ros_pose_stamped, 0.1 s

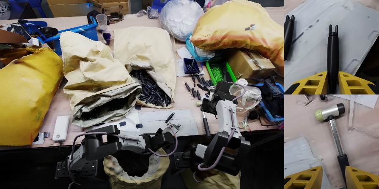R 237 -413 121, 30 -11 -95, -35 -94 0, 26. L 146 -208 20, 49 -64 -60, -79 -61 1, 12. Camera -130 -25 922, 52 -4 -85, -8 -100 0
right_pose: {position: {x: 0.2370, y: -0.4131, z: 0.1210}, orientation: {x: 0.972, y: -0.173, z: 0.158, w: 0.029}}
right_gripper: {position: 0.0257}
left_pose: {position: {x: 0.1461, y: -0.2076, z: 0.0199}, orientation: {x: 0.803, y: -0.391, z: 0.401, w: 0.203}}
left_gripper: {position: 0.0116}

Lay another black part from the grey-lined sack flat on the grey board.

right_pose: {position: {x: 0.2372, y: -0.4132, z: 0.1208}, orientation: {x: 0.972, y: -0.173, z: 0.158, w: 0.029}}
right_gripper: {position: 0.0254}
left_pose: {position: {x: 0.1577, y: -0.2116, z: 0.0206}, orientation: {x: 0.803, y: -0.374, z: 0.425, w: 0.186}}
left_gripper: {position: 0.0000}
